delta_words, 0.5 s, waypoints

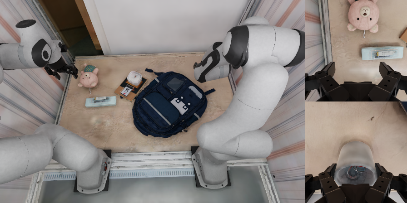R 316 895 742, 2 93 37, -100 1 3, 71. L -475 716 549, 0 100 0, 100 0 3, 85. Camera 951, -2 88 48, 100 2 0

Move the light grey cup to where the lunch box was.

R left 30 up 70 tipaway 0 close 40 L left 1 tipaway 0 open 1
